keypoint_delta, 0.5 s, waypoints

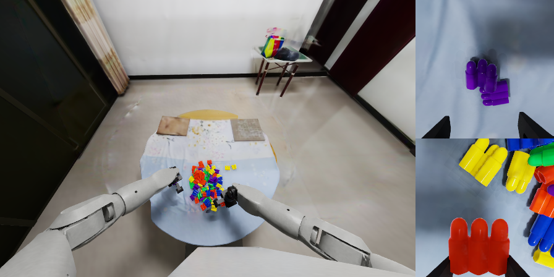R 119 980 196, -16 98 -6, -40 -1 91, 40. L -248 963 334, -20 97 14, -82 -9 -57, 52. Base. Camera 1059, 0 80 60, 100 0 0

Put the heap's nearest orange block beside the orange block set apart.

R652505547536507533541502525 L500500500496500497504500503 B500500500
